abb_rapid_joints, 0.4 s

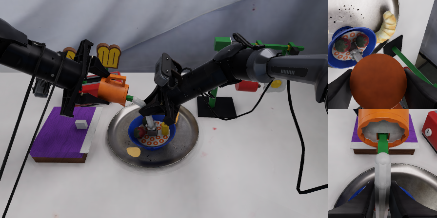R joints 28 128 -95 65 56 -101, 412 40 131, 4 83 -56, 100 -5 0, 15. L joints -8 103 -77 -49 52 -46, 416 130 186, 33 -62 -71, 82 -19 55, 53. Camera 17 -5 497, 73 0 -68, -1 -100 -1
T_ROB_R: MoveAbsJ [28.4,127.8,-94.5,65.2,56.0,-100.9], vmax, fine, tool0;
T_ROB_R: g_MoveTo 14.6;
T_ROB_L: MoveAbsJ [-7.8,103.0,-77.2,-49.0,52.1,-46.2], vmax, fine, tool0;
T_ROB_L: g_MoveTo 52.6;

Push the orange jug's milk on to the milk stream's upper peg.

T_ROB_R: MoveAbsJ [29.0,127.5,-94.3,65.9,55.8,-101.6], vmax, fine, tool0;
T_ROB_R: g_MoveTo 0.0;
T_ROB_L: MoveAbsJ [-11.0,103.7,-77.0,-49.1,50.5,-47.7], vmax, fine, tool0;
T_ROB_L: g_MoveTo 11.3;
